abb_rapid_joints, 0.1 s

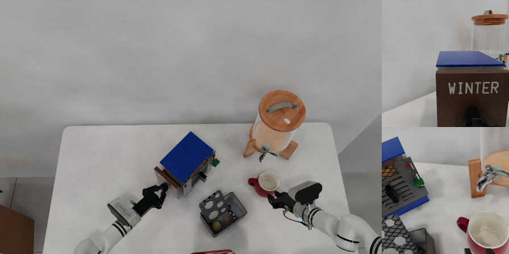R joints 13 50 -147 -110 25 10 64, 343 -257 138, 53 34 -77, 31 -93 -19, 24. L joints -13 -92 143 59 -15 40 -26, 401 132 121, 67 -69 -26, -72 -70 0, 14. Camera 55 46 1328, 44 -2 -90, -7 -100 -1
T_ROB_R: MoveAbsJ [13.5,50.4,-147.5,-110.5,25.1,10.5,63.8], vmax, fine, tool0;
T_ROB_R: g_MoveTo 23.8;
T_ROB_L: MoveAbsJ [-12.6,-91.7,143.2,59.0,-14.7,40.3,-25.9], vmax, fine, tool0;
T_ROB_L: g_MoveTo 14.0;

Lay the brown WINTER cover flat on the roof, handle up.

T_ROB_R: g_MoveTo 24.1;
T_ROB_L: MoveAbsJ [-9.6,-87.0,143.2,64.8,-14.5,39.9,-25.6], vmax, fine, tool0;
T_ROB_L: g_MoveTo 0.0;
